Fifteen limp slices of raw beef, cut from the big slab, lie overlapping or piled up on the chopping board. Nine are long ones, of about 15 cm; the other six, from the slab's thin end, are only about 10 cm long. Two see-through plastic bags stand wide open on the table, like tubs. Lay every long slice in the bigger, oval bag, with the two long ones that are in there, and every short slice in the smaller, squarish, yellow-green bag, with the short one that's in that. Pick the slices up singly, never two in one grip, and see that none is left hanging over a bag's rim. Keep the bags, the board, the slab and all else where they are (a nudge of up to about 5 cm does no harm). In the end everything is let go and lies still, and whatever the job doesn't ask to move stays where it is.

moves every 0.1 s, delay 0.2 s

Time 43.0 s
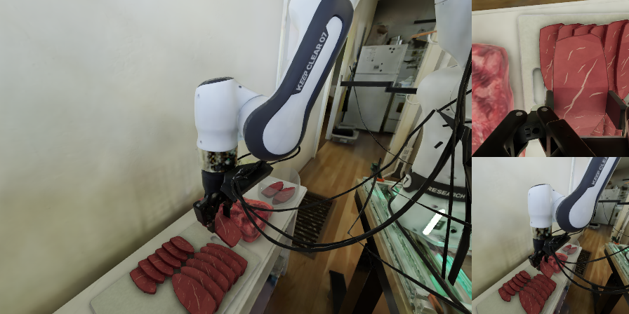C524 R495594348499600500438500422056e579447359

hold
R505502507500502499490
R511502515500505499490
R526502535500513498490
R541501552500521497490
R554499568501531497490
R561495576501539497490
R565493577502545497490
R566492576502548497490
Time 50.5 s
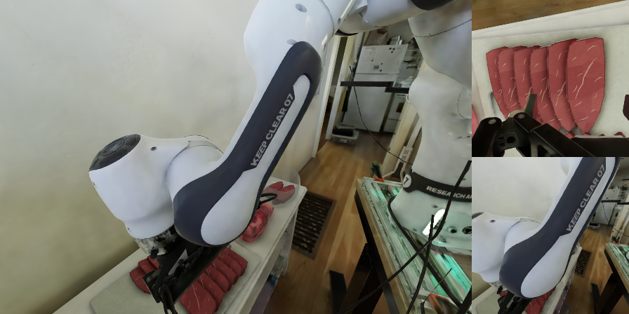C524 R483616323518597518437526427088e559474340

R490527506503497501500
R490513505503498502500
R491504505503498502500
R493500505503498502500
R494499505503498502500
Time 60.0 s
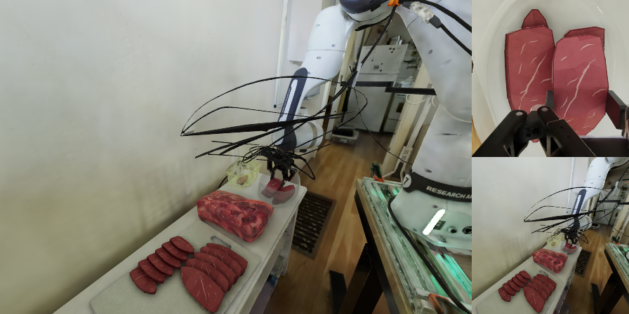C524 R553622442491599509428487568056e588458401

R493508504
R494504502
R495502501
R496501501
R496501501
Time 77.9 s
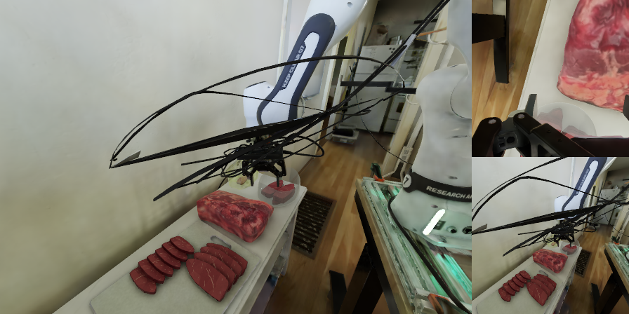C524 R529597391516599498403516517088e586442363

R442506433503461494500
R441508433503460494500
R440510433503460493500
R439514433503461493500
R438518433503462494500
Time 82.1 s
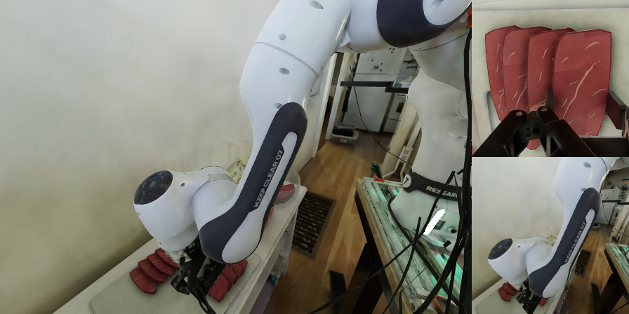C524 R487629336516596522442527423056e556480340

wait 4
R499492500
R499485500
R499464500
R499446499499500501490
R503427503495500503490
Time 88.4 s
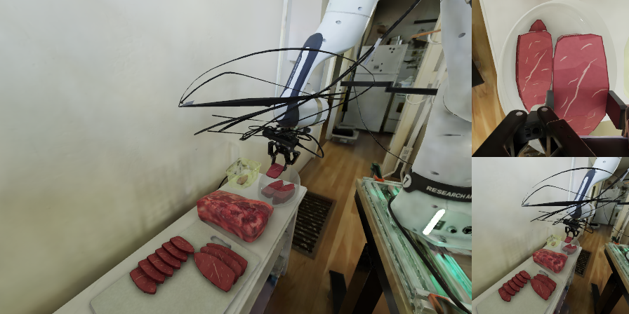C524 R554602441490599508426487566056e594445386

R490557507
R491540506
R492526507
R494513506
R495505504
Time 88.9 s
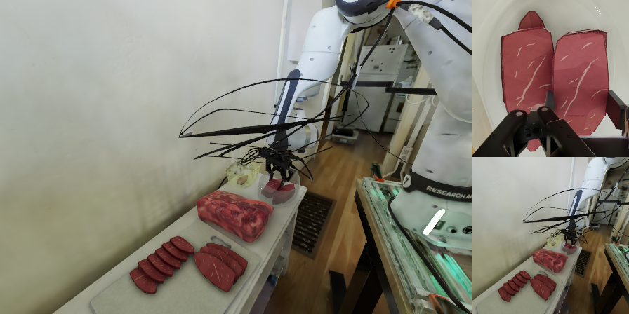C524 R553622442492599508427488568056e586459400

R497501502
R498501501
R498501501
R498501501
R498501501501500501514
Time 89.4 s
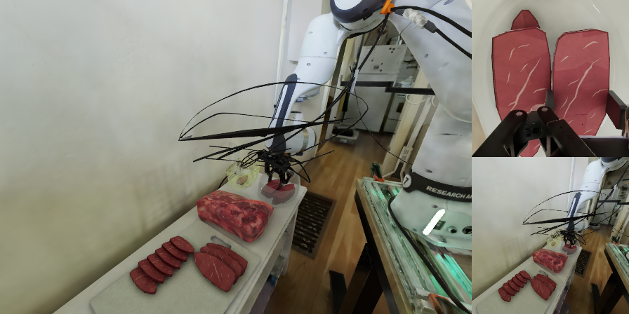C524 R552624443491599508427488568056e585462402

R499501501501500501511
R499501500501500501511
R500501500500500500505
hold
hold
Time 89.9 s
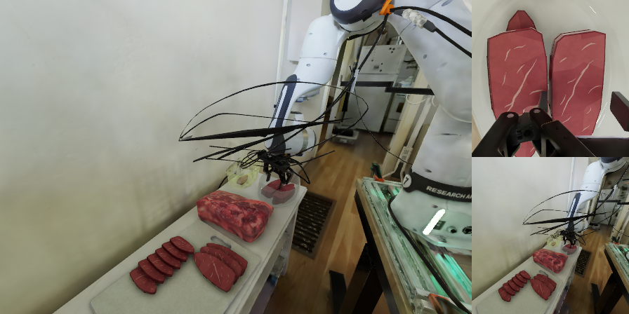C524 R551624443490599510427486567067e585462403

hold
hold
hold
hold
hold
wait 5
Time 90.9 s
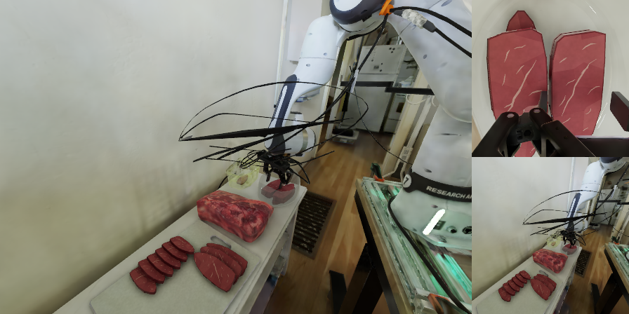C524 R551624443490599509427486567067e585462403

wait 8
R502491498
R503483497
R505460494
R503437489
R493424473500497501521
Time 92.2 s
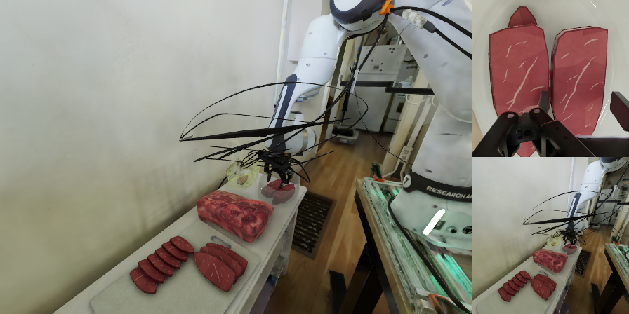C524 R552623444491599509427487568067e585460401

R483420456500495501521
R469437433500489499519
R461455417500482496510
R456475410501475493500
R455488411501471492500
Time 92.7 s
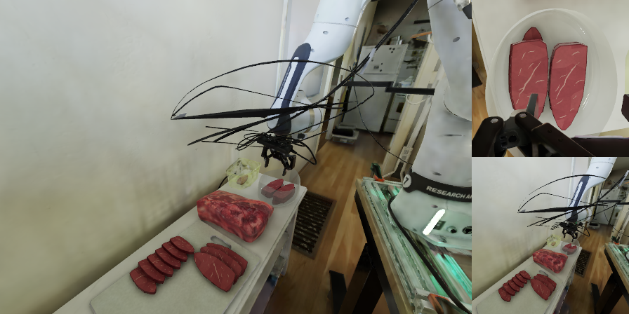C524 R547602435492599508422488561087e589446382

R454494415502468491500
R453496421502466491500
R450496424502463491500
R447496427502462490500
R444498429503461490500
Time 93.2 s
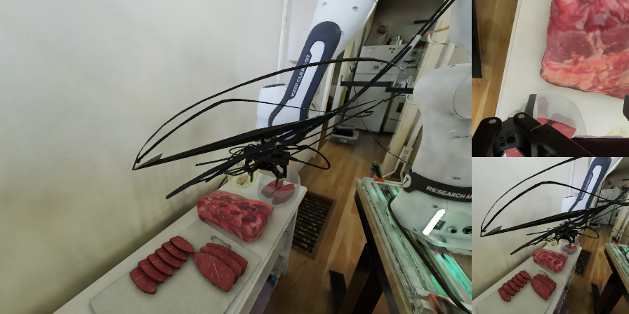C524 R529598397502600506402500519088e586442360

R442501429503460490500
R441504427503459490500
R441506426503459489500
R440512426503460490500
R439517427503461490500
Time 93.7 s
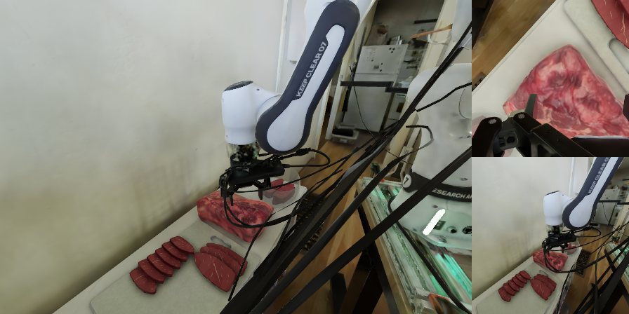C524 R513596370510599510404513474088e582444350

R444534435503464491500
R449550443502467492500
R462568464502472493500
R474580481502475494500
R483575495502483496500
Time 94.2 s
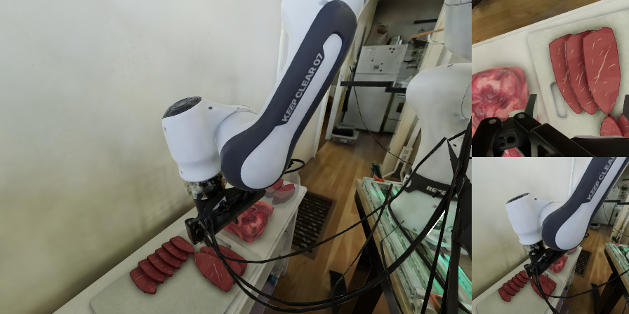C524 R496605342517597518430524433088e570458340

R486564499501489499500
R485546498499494501500
R485532496499496502500
R486518494498497503500
R487510493498497503500
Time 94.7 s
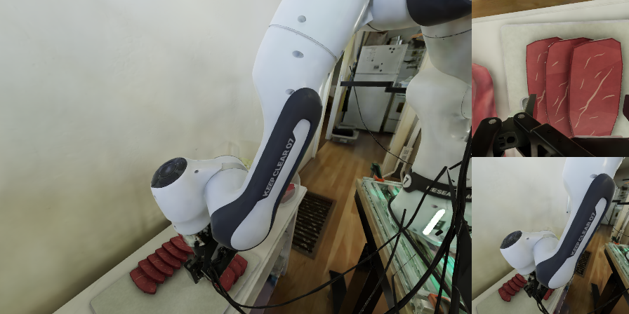C524 R495625343520595523440530426088e560473336

R489506492498498503500
R490505492498498503500
R492505492498498503500
R493505493498498503500
R494505494499498502500
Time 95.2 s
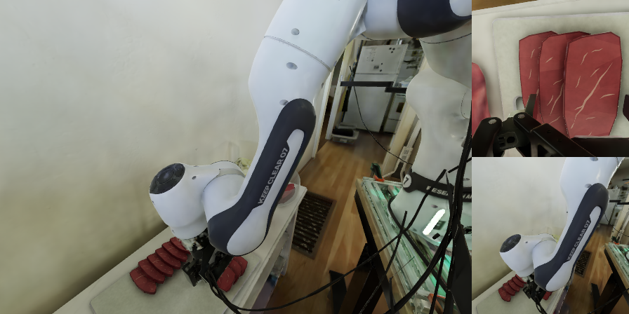C524 R493628343519595523441530425088e559476336

R496504497
R497503498
R498502499
hold
hold
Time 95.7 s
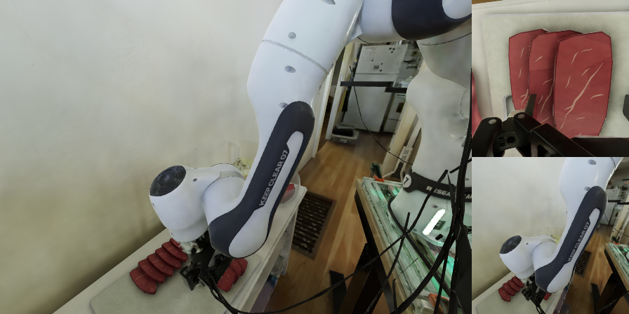C524 R492629341517596522442528423088e558477337

hold
hold
hold
R500499500500501500491
R499499500500500500491
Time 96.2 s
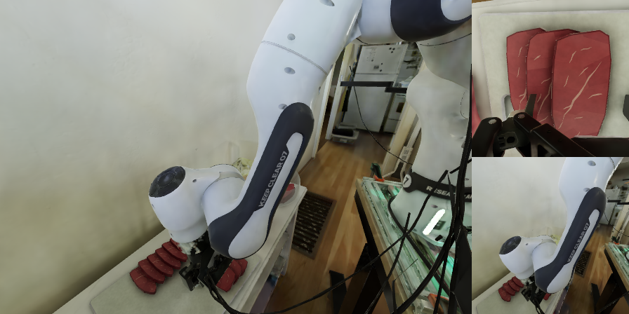C524 R491629341517596522442528424088e558477337

R500499500500500500460
R500499500500500500463
R500499500500500500465
R500499500500500500474
R501499501500500500483
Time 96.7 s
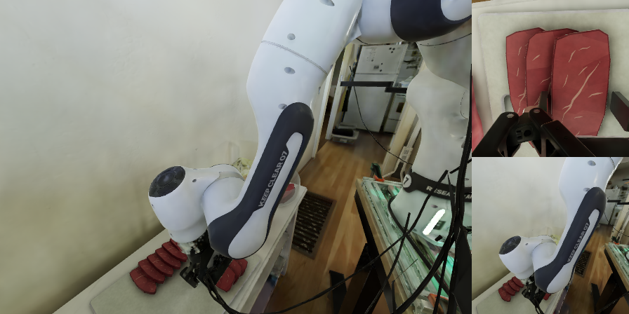C524 R491629341517596522441528424059e558477337

R501500501500500500486
R501500501500500500486
R501500501500500500486
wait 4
R501492500
R501485500
R500463500499500500490
R500442500498500501490
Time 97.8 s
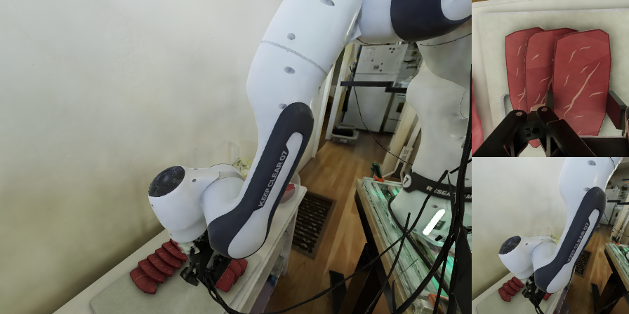C524 R491629341517596522441527424056e559476337

R505420504495500503490
R511405508492500504490
R528412525490499505490
R543424539487498505490
R556450552486498506490
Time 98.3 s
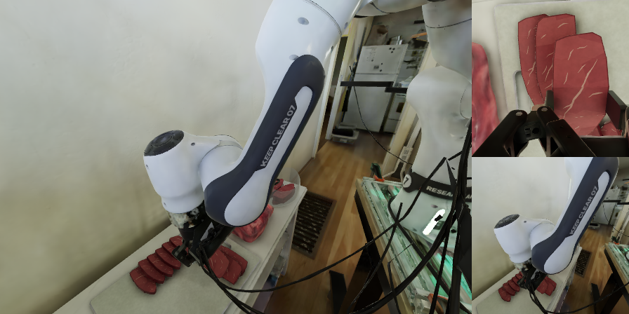C524 R487607343510598518439520424056e566463342

R562471559486498507490
R558485553488498507490
R550491543490498506490
R536491526493498504490
R523490513495498503490
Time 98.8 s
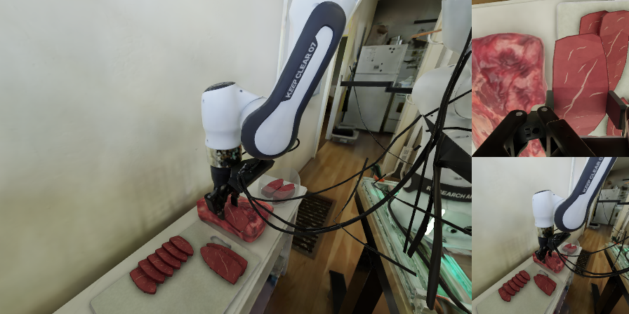C524 R504597367503600504437505422056e579446356

R511489502497498503490
R505490496497498503490
R502491494498498502490
R501492495498498502490
R500492496
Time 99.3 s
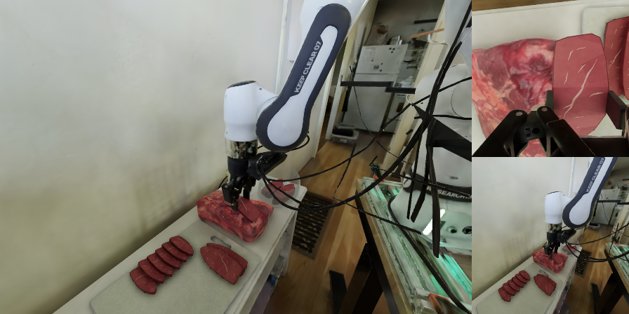C524 R510596371502600502438502422056e584443360

R500492497
R501493498
R501494499
R501497500
hold
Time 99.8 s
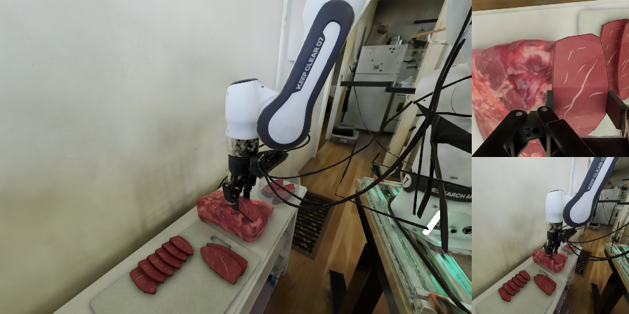C524 R510595370500600500439500421056e585442360

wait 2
R499502500
R499502500
R499502500
R499502500
R499502500
R499502500
R499502500
R503502506500503499490
R508502513500506499490
R522501531500518498490
R535501548501528497490
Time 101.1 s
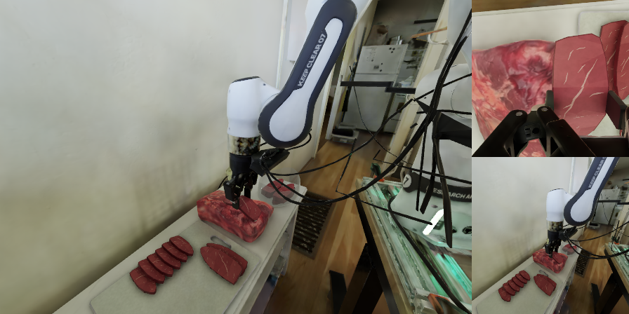C524 R511594371500600500438500421056e586441360

R546499561501540496490
R552496566501547496490
R552493563501552496490
R551491559501554495490
R549491555500554495490
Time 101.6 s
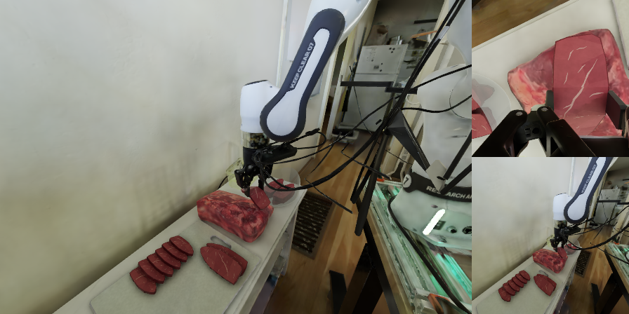C524 R524597391504600499412504452056e588441365

R548491553500555495490
R548491555500555494490
R550492557499555494490
R549496557499552495490
R548500558499549495490
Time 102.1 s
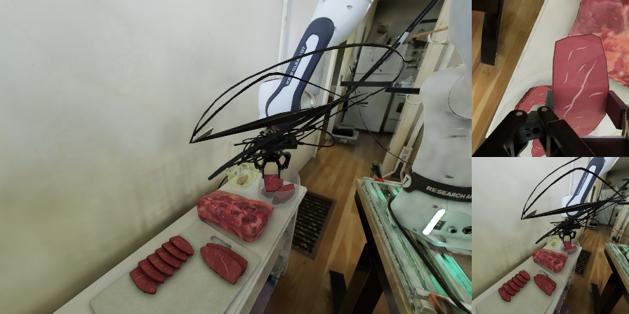C524 R545596417509600496404509525056e592440372

R538520545499537496490
R529539533499527496490
R517557516499515496490
R508568506500507496490
R501562502500502497490
